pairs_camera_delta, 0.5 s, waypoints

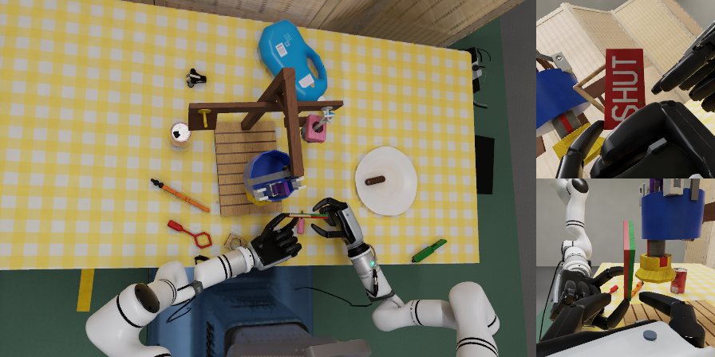R 113 96 942, -94 -8 -34, 6 -99 10, 29, tips -7 74 133, -5 125 140, -14 89 85, -32 88 81, -51 93 79. L 54 94 938, 43 -88 -23, 64 11 76, 45, tips 13 63 135, 15 129 142, 20 86 84, 37 87 77, 56 94 73. Camera 1032, 25 -9 -96

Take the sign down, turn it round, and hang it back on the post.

R: position x=-31 y=-5 z=-14 rotation rx=+0.4 ry=+0.5 rz=-0.4 grip=-1 index index_x=+0 index_y=-1 index_z=+0 | L: position x=+1 y=-1 z=-1 rotation rx=+0.1 ry=+0.2 rz=+0.1 grip=-45 thumb thumb_x=+0 thumb_y=+0 thumb_z=+0 index index_x=+0 index_y=+0 index_z=+0
